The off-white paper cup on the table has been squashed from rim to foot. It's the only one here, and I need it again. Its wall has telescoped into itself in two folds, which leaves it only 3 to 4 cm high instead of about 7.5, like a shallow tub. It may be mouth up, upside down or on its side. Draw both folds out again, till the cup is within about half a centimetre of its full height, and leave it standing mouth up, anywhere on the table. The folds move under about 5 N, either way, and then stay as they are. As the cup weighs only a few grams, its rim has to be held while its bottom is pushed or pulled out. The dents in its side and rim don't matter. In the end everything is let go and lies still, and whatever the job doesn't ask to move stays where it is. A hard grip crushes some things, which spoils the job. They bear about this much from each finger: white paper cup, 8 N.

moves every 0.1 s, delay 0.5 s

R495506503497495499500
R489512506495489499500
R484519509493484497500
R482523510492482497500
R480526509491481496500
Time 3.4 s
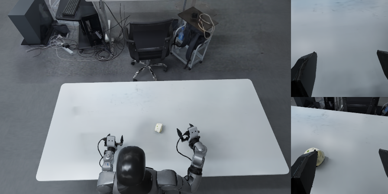C558 R557753354465529589593503536080e557753273 L450780352512534593599497488080e446769263

R480528508491481495500
R479530506491481495500
R480529505492481495500
R487520502494487496500
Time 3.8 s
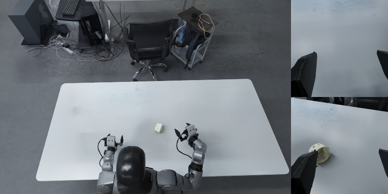C558 R553757356453534581587504549080e559751277 L450780352512534593599497488080e446769263

R490518501496489496500
R489516502497490496500
R489515504497490496500
R489513502497491497500
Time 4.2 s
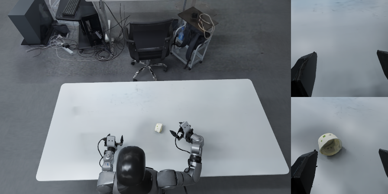C558 R545766359438544565574506567080e560749284 L450780352512534593599497488080e446769263

R492510501497493498500
R493508501498494499500
R493506502499495499500
R493505502500495499500
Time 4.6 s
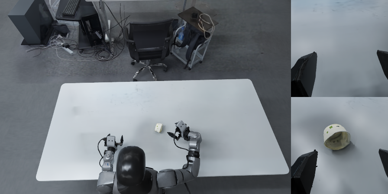C558 R541773359432550553564506577080e559748290 L450780352512534593599497488080e446769263

R493505503500495499500
R493505503499495499500
R495503502499496499500
R497500501
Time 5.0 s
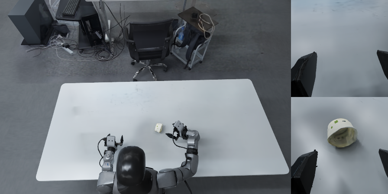C558 R539776359429554546558508581080e558748293 L450780352512534593599497488080e446769263

R498498502
R498497503
R498497503
R498497503
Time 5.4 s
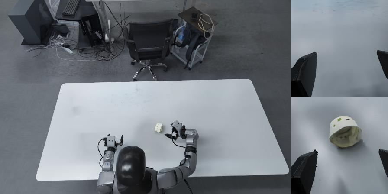C558 R537779359427555541554508584080e557748295 L450780352512534593599497488080e446769263

R498498502
R499499501
hold
hold
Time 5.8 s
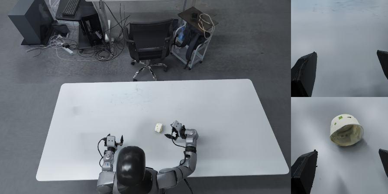C558 R536780359427556539553509585080e556748296 L450780352512534593599497488080e446769263

R495504503502497496500
R490509506504493492500
R487514508506490489500
R487517508506489487500
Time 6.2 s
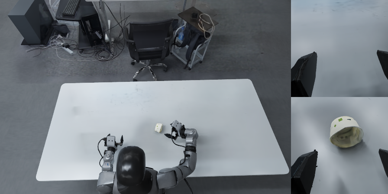C558 R536779360427556539552508585080e556748297 L450780352512534593599497488080e446769263

R487519507506489487500
R486519507505490487500
R491513505503494492500
R492511504501497496500
R493510505
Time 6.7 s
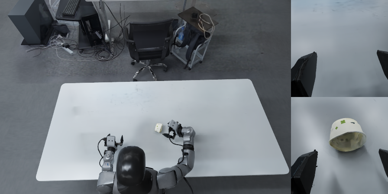C558 R532782362428560536544499590080e554748299 L450780352512534593599497488080e446769263

R491510505
R494509504
R495507503
R495506504
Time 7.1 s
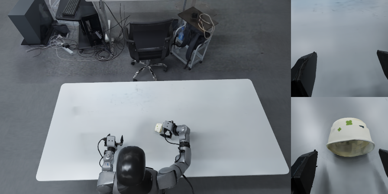C558 R527787364432566532534490593080e551748303 L450780352512534593599497488080e446769263

R494506504
R494506504
R495505503
R497503502501500499495
